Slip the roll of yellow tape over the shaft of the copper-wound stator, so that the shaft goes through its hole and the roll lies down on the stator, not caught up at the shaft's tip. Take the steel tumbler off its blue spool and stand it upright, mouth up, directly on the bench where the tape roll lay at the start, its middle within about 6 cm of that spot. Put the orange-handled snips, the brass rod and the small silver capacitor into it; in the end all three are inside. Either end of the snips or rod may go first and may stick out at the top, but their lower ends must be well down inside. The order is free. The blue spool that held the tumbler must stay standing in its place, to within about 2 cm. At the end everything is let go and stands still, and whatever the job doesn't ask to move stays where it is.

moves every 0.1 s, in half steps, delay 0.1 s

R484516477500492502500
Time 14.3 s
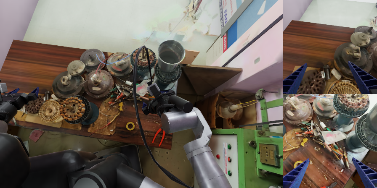C576 R515683291469581550584499554104e543598197 L350688305496559580600498506104e360681198

R469532456501486504500
R452562438500474502490
R442584430504462499490
R426590425502458501486
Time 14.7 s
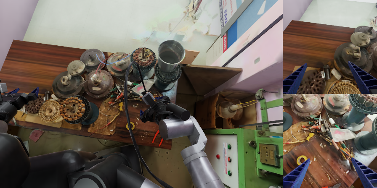C576 R506695279460580544571497570095e543601195 L350688305496559580600498506104e360681198

R417586430500460502491
R413580431498458500487
R410576427496456501491
R434568434493460498495
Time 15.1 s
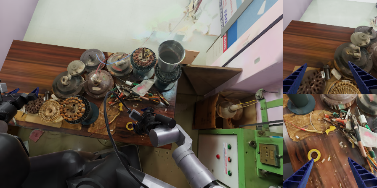C576 R489712265449581530547497588079e546607201 L350688305496559580600498506104e360681198

R461562442492462492500
R485562463494472491500
R492564475494480493500
R497538488497490497500e501526522
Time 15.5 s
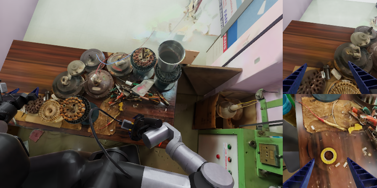C576 R484725256449585514526500596079e548613210 L350688305496559580600498506104e360681198

R498510499e502502516
hold
hold
hold
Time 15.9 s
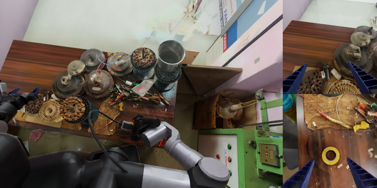C576 R484727255449585513525500597079e547618211 L350688305496559580600498506104e360681198

R494524501
R489546505
R488544503
R492534502
R498520500e499510515
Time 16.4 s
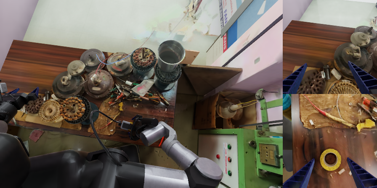C576 R482735256448585514525500597079e547624211 L350688305496559580600498506104e360681198

R500508500e503494522
R500502500500500498460
R500502500500500500460
R498500500500500500473
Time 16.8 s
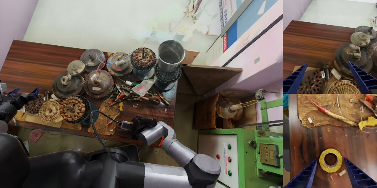C576 R482736256449585514525500597049e547625213 L350688305496559580600498506104e360681198

R500500500500500500489
R500500500500500500490
R500500500500500500490
hold
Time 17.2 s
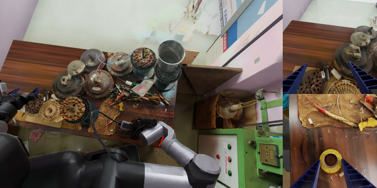C576 R482736256449585514525500597049e547624213 L350688305496559580600498506104e360681198

R500474500
R500448500498498499490
R484418518492492500490
R469402532485488499490
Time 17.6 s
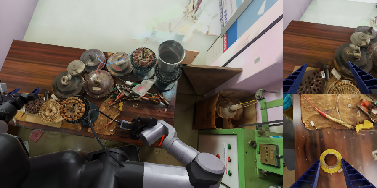C576 R481726256449586509524504597049e547617218 L350688305496559580600498506104e360681198

R452396547491484498490
R440396550494484499490
R431396548497486505490
R429400546501486506490
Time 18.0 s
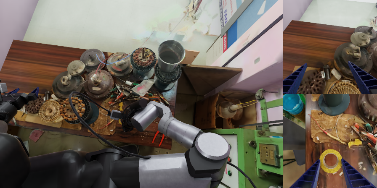C576 R470705266448586498515511598049e546607232 L350688305496559580600498506104e360681198

R423404537501486506490
R417404532504486507490
R410406526506486509490
R406410521506486509490
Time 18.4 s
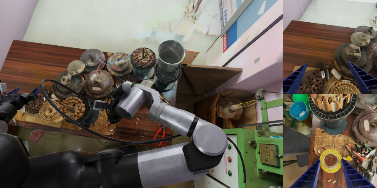C576 R454686272445584495506510599049e543610243 L350688305496559580600498506104e360681198

R401412516508486508490
R399416514510484506490
R399422514511482502490
R399424516512484497490
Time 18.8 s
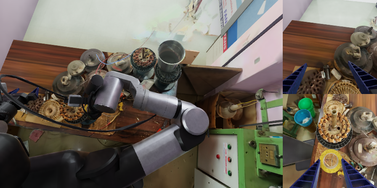C576 R434669275443582493496506600049e532619260 L350688305496559580600498506104e360681198

R419440516511486493490
R438456515510488491490
R467478510505494495490
R488492503
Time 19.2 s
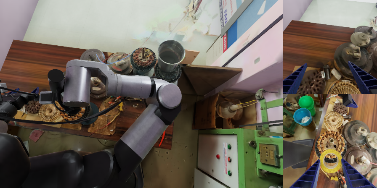C576 R421660278447585494488500599049e517619276 L350688305496559580600498506104e360681198

hold
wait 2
R487500497
R473502498
R454510499
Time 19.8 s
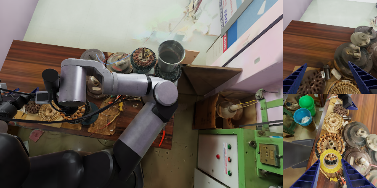C576 R418660277447585494488500599049e512620278 L350688305496559580600498506104e360681198

R442516498
R456538496
R475556500
R491570498
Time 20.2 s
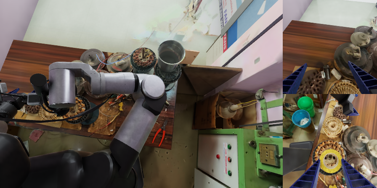C576 R410667278447585494488499599049e506624281 L350688305496559580600498506104e360681198

R497572497
R501566496
R501558496
R501542498
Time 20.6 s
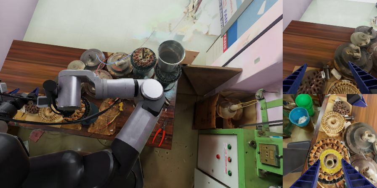C576 R409680278447585494488500599049e506631279 L350688305496559580600498506104e360681198

R501530498
R500514500500500500517e501518494
R500506498500500500517e499514496
R498502500500502502513
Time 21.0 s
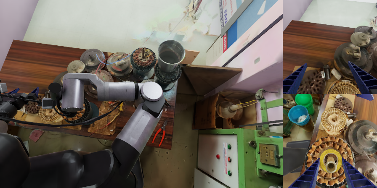C576 R410684277448585494488500599063e507634277 L350688305496559580600498506104e360681198

hold
hold
hold
hold
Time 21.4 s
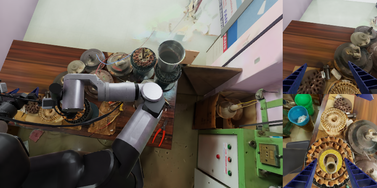C576 R409684277447585494488500599065e506633278 L350688305496559580600498506104e360681198

R500468500
R500438500
R499400504
R501378504
R528382522504508493500
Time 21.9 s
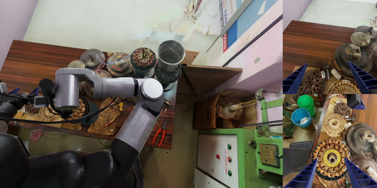C576 R410666276448585493489501599065e506625280 L350688305496559580600498506104e360681198

R558402535505518486500e508426508
R588432551504526483493
R609452558502530483493
R620472563500532484492
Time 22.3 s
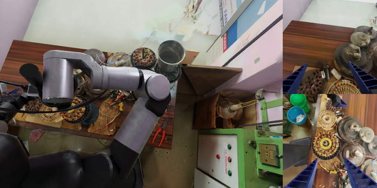C576 R427651286458591503505499600060e511612279 L350688305496559580600498506104e360681198

R620484561500532484495
R622496561498532484493e571452446
R622498561499532486495e568452440
R624504562499534488493
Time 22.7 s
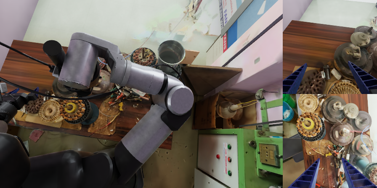C576 R452649299470595512528497596052e524604270 L350688305496559580600498506104e360681198

R621510559497534488495
R622510561500534490494
R624510560500534490500
R624510560500534490494
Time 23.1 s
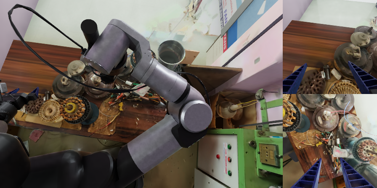C576 R477651311480596517550495587044e533600260 L350688305496559580600498506104e360681198

R623512558500534490500
R627514558500534490500
R627514556502532489500
R626510552502530489500
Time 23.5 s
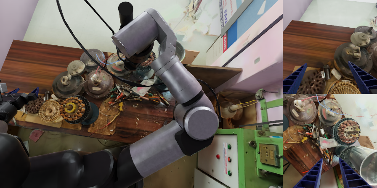C576 R503653324492597522568489573041e535599257 L350688305496559580600498506104e360681198

R626508552502528489500
R598520538500522492500
R566528525499514494500
R532520513499506496500
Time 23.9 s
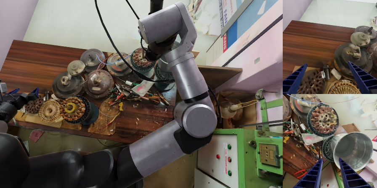C576 R523656332502597523577484562041e535600258 L350688305496559580600498506104e360681198

R509508504
hold
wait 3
R502524501
R503544503
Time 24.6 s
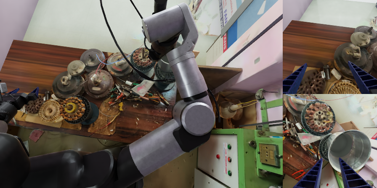C576 R525658333502597524578483561041e534602258 L350688305496559580600498506104e360681198

R506566501
R507576502
R506564499
R504546499
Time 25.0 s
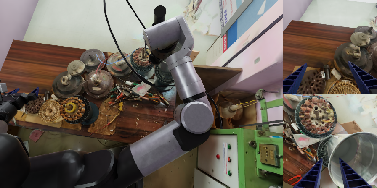C576 R526671334503597523578483561041e535604258 L350688305496559580600498506104e360681198

R502522500500500500460
R501512498498500500460
R502502500500500500474
R500500500500500500492
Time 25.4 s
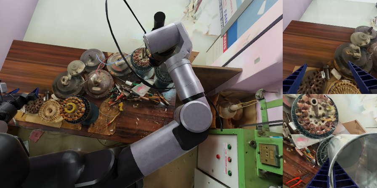C576 R526674334503597523578483561008e535606258 L350688305496559580600498506104e360681198

R500502498500500500492
R500502498500500500493
R500474498
R500446498500502500493
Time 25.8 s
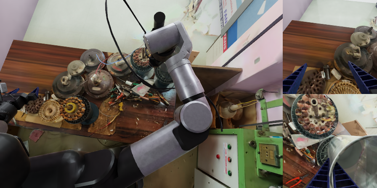C576 R526674333503598522578484561008e535605258 L350688305496559580600498506104e360681198

R486426485502520500493
R469426466502538500493
R452456446502544500493
R445480435502548500493
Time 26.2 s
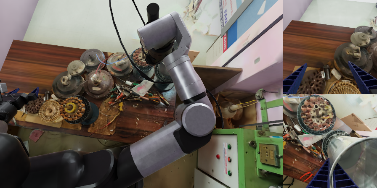C576 R521661326508597521591484539008e536601256 L350688305496559580600498506104e360681198

R445506425500546500493
R445520427502546500493
R445536427500548498493
R445546427500548498493
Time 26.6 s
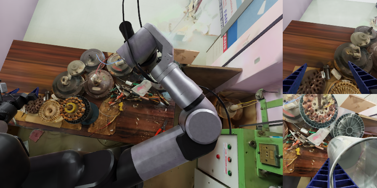C576 R509665311516597517599484502008e537599254 L350688305496559580600498506104e360681198

R448560428500550498493
R450566430500550500493
R452578431498552500493
R453586435498556500493
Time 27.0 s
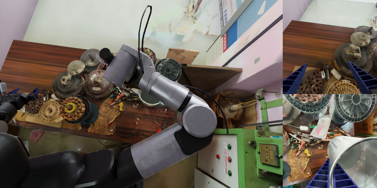C576 R499679297521597510591484462008e536605257 L350688305496559580600498506104e360681198

R452598438498560500493
R454602439498562499493
R452594438498566500493
R450584438498568500493e481554515
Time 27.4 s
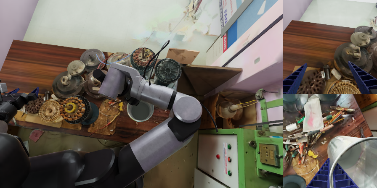C576 R489699285523597498562484423008e533617261 L350688305496559580600498506104e360681198

R459558450498554500493e484536512
R470534462500538500493
R484514483502520500493
R494504491
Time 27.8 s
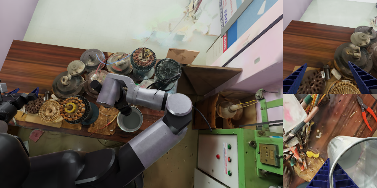C576 R482708276521597491537484408008e530623263 L350688305496559580600498506104e360681198

hold
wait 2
R500518502
R500536502
R499538496
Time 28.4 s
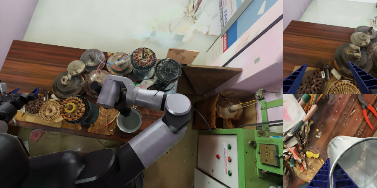C576 R482711277521597492536484408008e530625263 L350688305496559580600498506104e360681198

R500530498
R500520498
R500514498
R500508500
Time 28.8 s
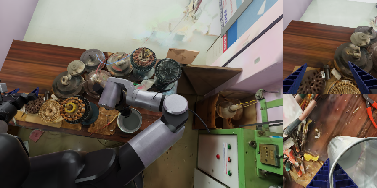C576 R482716277521597491536484408008e529628263 L350688305496559580600498506104e360681198

hold
R500502500498500500529
R500502498498500500529
R498502499500500500522
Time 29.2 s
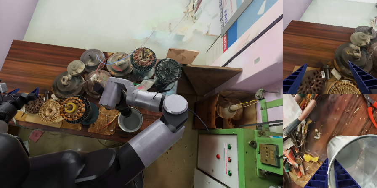C576 R483716277521597491536483408031e529628263 L350688305496559580600498506104e360681198

R498502499500498500505e499492504
Re499490504
hold
hold
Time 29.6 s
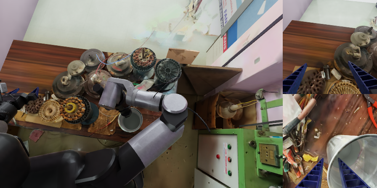C576 R482716276522597491537483409035e529627264 L350688305496559580600498506104e360681198

hold
R499470504
R498440507
R496406515505500503500
R496388517507498504500
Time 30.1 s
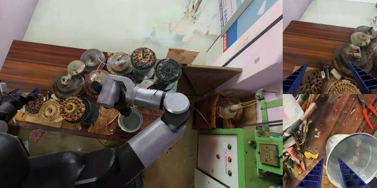C576 R482705277521597490537483409035e530622263 L350688305496559580600498506104e360681198

R504422540525488502500
R511462555538482503500
R512512575543490498500
R512546598547500491500
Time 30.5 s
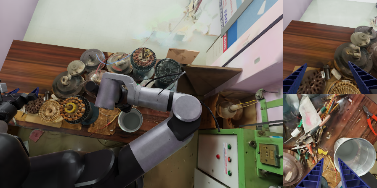C576 R484696290521596517543506410035e532616262 L350688305496559580600498506104e360681198

R497564599536520489506
R492564603527538491506
R484560605515554494506
R482556603505566497500
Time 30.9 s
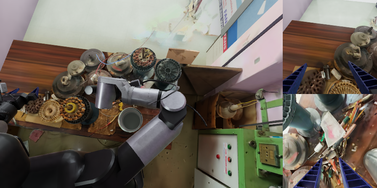C576 R482709311533590529521523405042e522628269 L350688305496559580600498506104e360681198

R480552587497568505500
R486550567493566512500
R494556545493550514500
R498562527495534512500
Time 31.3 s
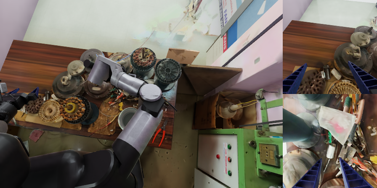C576 R478720325535593510477519405043e507638276 L350688305496559580600498506104e360681198

R503540512497518505500
R503512503
hold
hold
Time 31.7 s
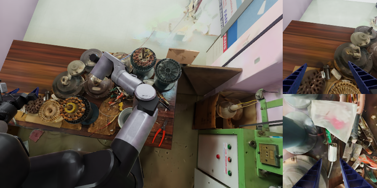C576 R479725326534594506469517407043e502641276 L350688305496559580600498506104e360681198

hold
R499520502502510500495
R500540502502522500495
R505544497500516500500
R511538495
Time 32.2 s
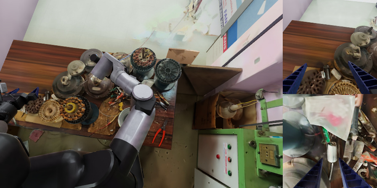C576 R478731327534594503460518410039e500643276 L350688305496559580600498506104e360681198

R508522498
R504510499
R502504500500500500461
R502504500500498500461
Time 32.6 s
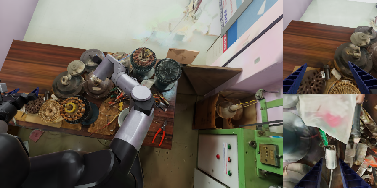C576 R479734326534594503459518411025e499644276 L350688305496559580600498506104e360681198

R502504500500498498475
R502502500500500498477
R502502500500500500477
R501504498500500500477
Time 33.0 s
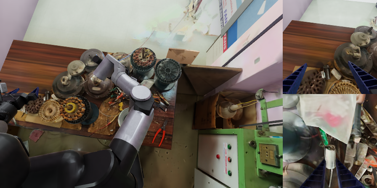C576 R479734327534594503459518410024e499644276 L350688305496559580600498506104e360681198

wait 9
R501472498
R501442498
R494402493498506509490
R484380483496512519490
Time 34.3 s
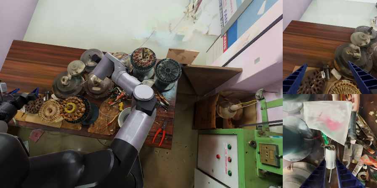C576 R479724324532595500457515411024e504640275 L350688305496559580600498506104e360681198

R476386452491516531490
R467402422487518540490
R475420399487512540490
R482428391489506538490
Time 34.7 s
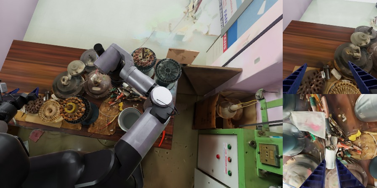C576 R474703309506599489445494417024e519631270 L350688305496559580600498506104e360681198

R494440384491494529490e591444433
R506446381493484522490e583430428
R528462378495474514490
R540476377498466507490
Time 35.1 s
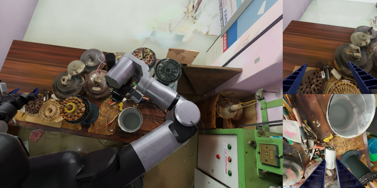C576 R475692285489598483456480413024e536619256 L350688305496559580600498506104e360681198

R542494401500472500490
R537504425503478497490
R521504460501488498490
R506500484e502500493
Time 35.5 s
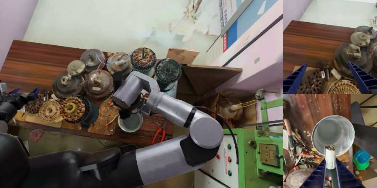C576 R482692269493598482470481407024e543607245 L350688305496559580600498506104e360681198

Re500512500
hold
hold
hold
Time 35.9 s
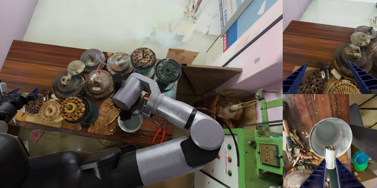C576 R482692269492598482470480407024e543609244 L350688305496559580600498506104e360681198

R503530495503496497490
R505562488507490494490
R505600470506486492490
R508622465508484492490
R503610462504486493490
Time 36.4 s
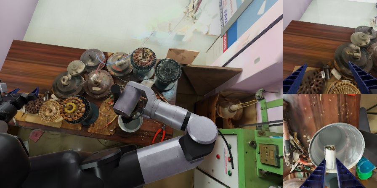C576 R484711267500599490478490403024e543619244 L350688305496559580600498506104e360681198

R503588468505488495490e493576479
R504558481503492497490
R504538483500496498490
R503518495501498498514
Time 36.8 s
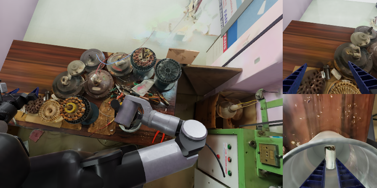C576 R485724263504600493484494401024e542630241 L350688305496559580600498506104e360681198

R501508494500500500514
R500502498498500500512
hold
hold
